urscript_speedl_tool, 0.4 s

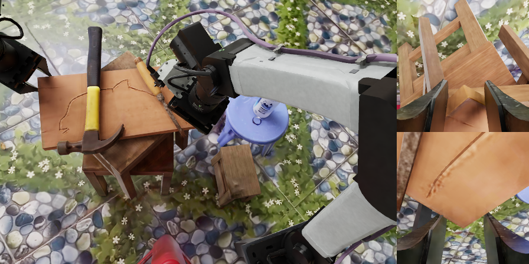R 101 574 263, -11 98 16, 52 -8 85, 37. L -273 584 345, 0 95 32, 48 -28 83, 35. Camera 589, 14 92 38, 99 -15 0

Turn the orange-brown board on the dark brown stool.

speedl(in_tool([0.023, 0.062, 0.007, 0.06, 0.04, -0.32]), a=5) # right
rq_move(149) # right
speedl(in_tool([-0.018, -0.052, -0.011, 0.19, -0.04, -0.34]), a=5) # left
rq_move(154) # left
